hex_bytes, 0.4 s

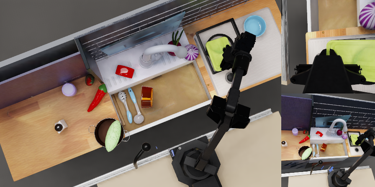R 276 1214 191, -24 88 -41, -31 33 89, 7. Camera 1278, -1 100 8, 100 1 0

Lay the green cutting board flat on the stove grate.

7299148727DC7AC791FFF
